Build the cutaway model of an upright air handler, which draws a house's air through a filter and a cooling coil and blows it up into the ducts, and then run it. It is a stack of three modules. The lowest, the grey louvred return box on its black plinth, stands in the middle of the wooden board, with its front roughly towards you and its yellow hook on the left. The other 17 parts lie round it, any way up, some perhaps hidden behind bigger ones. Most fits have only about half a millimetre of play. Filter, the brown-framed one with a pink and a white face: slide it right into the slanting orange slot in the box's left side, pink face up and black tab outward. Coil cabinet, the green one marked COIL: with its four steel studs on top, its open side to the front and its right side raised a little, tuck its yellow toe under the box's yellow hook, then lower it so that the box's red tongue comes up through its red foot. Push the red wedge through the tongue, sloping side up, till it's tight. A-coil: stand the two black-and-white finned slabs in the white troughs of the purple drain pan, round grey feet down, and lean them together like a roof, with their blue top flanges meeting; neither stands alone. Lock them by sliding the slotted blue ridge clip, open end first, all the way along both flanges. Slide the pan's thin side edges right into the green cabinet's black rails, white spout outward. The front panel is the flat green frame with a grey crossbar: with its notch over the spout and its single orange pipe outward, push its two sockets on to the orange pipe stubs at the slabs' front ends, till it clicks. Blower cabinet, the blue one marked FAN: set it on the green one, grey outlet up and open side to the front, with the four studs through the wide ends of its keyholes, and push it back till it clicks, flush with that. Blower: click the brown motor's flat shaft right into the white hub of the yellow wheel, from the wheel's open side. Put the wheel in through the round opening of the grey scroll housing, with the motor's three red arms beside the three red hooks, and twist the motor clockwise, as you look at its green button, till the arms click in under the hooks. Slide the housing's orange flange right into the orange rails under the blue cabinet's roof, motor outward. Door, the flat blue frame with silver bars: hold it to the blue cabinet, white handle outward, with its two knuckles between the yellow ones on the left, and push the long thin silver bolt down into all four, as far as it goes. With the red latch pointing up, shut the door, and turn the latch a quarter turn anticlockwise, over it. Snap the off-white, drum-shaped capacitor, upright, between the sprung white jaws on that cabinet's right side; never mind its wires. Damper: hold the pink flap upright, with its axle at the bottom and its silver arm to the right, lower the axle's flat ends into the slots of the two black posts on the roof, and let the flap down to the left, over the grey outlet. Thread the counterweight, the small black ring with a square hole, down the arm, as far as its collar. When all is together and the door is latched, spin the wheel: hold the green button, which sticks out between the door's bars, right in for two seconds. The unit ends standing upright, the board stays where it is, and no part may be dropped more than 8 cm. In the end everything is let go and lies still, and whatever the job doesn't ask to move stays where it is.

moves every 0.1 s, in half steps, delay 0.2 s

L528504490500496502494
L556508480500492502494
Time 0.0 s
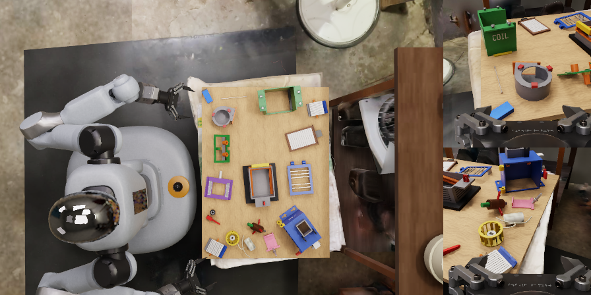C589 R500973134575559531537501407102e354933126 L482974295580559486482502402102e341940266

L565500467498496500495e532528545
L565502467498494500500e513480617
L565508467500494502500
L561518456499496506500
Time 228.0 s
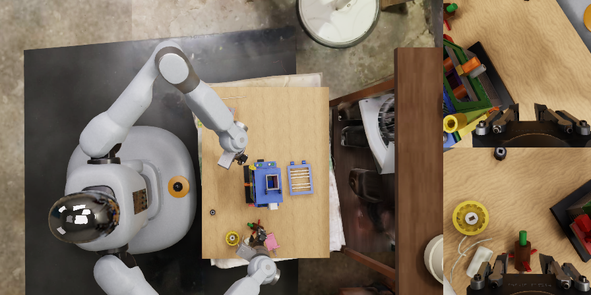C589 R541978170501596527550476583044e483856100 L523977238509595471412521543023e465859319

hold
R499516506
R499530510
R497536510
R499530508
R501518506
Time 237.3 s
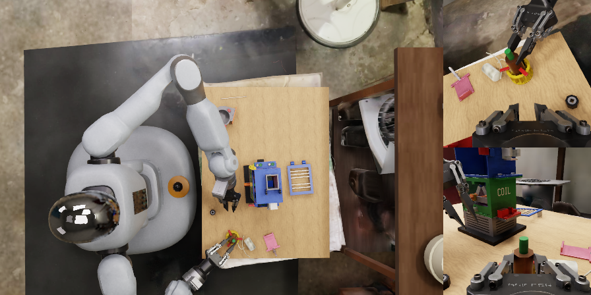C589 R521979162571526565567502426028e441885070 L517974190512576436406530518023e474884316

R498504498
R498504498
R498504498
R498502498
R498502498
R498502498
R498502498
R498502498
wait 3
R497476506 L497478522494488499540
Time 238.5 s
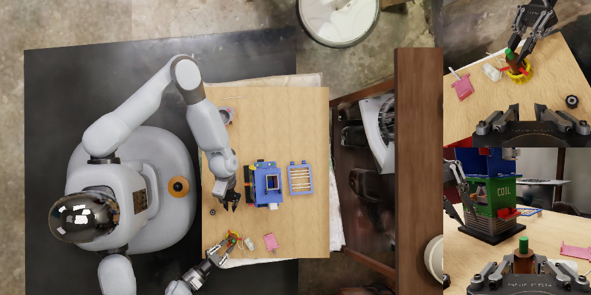C589 R521979162571526565567502426028e440885070 L517974190512576436406530518023e473884317

R496450512498498500490 L493456546488478498540
R493438537501490496490 L489460551488478496540
R495432562501484492490 L485472544488480496540
R492442572499482492490 L484480542488480498534e430522550
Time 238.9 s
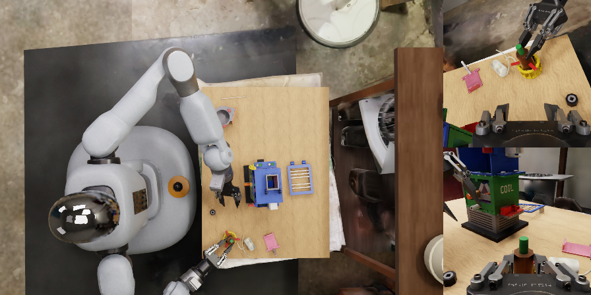C589 R518977163569530566568502427028e433884069 L517969196520572434405532507058e467884323

R497456548501490492490 L488490527492486499521e453520532
R494460552501488494490 L490494527492486499507
R489464563497484495490 L491492537490482497500
R486452579497480492490 L487492547490480499500
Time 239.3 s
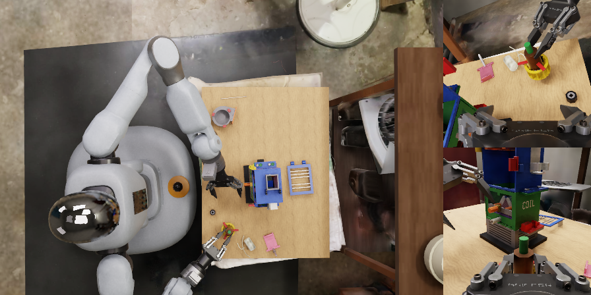C589 R516970173563530571575499434028e430884069 L515965204530567432406534492097e454887332

R492460555501488494490 L486498526494488501500
R492462553501488494490 L490500527492488499500
R488462565499484494490 L489500537490482499500
R484454579499480494490 L485504548490478499500
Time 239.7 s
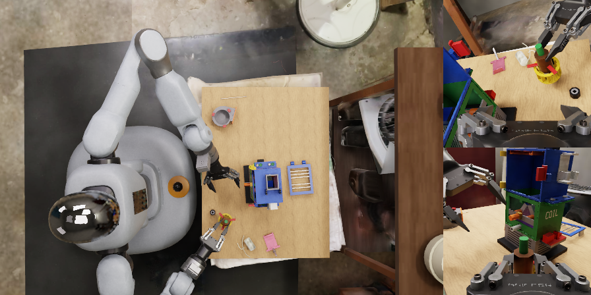C589 R512966183557532576581496441028e433884069 L515963211539563432409535479098e443888338

R490464555499486494490 L486502526492488499500e451514515
R490462555499486494490e518508503 L488506529492488501500e452514513
R486462565499484496490e525510506 L493502537490482499500
R478456580501480496490 L489506547490478499500
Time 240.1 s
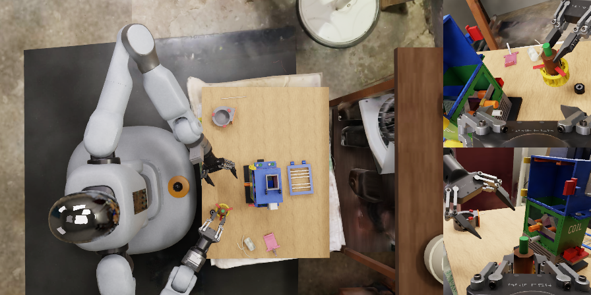C589 R510962194549534580586492450028e438884070 L513963219548558434412534466098e432890342

R484468554501486496490 L488508529494488499500
R486466555501486494490 L488510529494488499500
R485462564499484494490 L490508539490480499500
R480454580499480494490 L485514546488478500500
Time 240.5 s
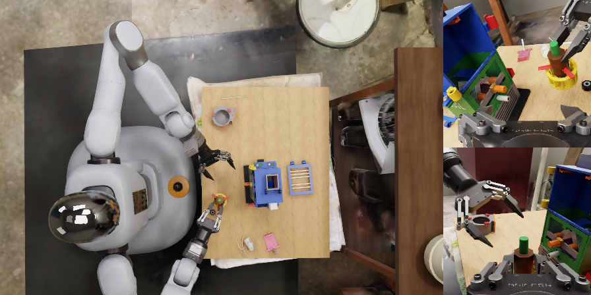C589 R506959205541536584591490459028e444885071 L512963226557553437418533454098e422890344

R488462555501486496490 L488510529492488501500
R488462553501486496490e536506513 L489512531494486499500
R485462564499484496490 L490508539490482497500
R476454579499480494490 L483516546490480501500
